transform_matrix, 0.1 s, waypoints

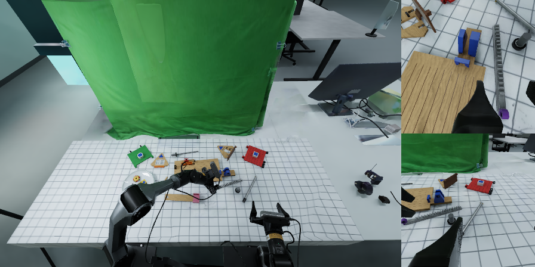R 177 -312 149, 95 -9 -31, -8 -100 4, 99. L 322 -108 62, 23 -60 -76, -94 -35 -1, 61. Camera -58 -43 899, 65 2 -76, 2 -100 -1
right matrix: 0.314 -0.078 0.946 0.177 0.011 -0.996 -0.085 -0.312 0.949 0.037 -0.312 0.149; gripper: 0.099
left matrix: 0.261 -0.937 0.233 0.322 -0.718 -0.349 -0.603 -0.108 0.646 -0.010 -0.763 0.062; gripper: 0.061

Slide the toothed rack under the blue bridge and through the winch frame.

left matrix: 0.253 -0.946 0.203 0.316 -0.725 -0.324 -0.608 -0.119 0.641 0.007 -0.767 0.055; gripper: 0.060
